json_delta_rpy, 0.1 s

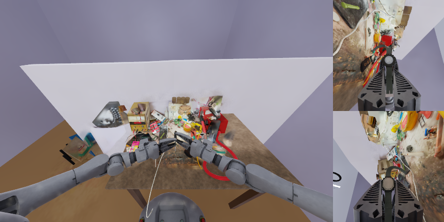R 467 -45 150, 67 73 -11, -18 1 -98, 49. L 424 -18 156, 41 -91 -8, 17 -1 99, 30. Base. Camera 54 26 663, 82 0 -58, -1 -100 -2

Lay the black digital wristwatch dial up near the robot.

{"right": {"position": {"x": 0.0, "y": -0.2, "z": -0.7}, "grip": 0.32}, "left": {"position": {"x": -0.6, "y": -0.8, "z": 1.1}, "grip": 0.15}}
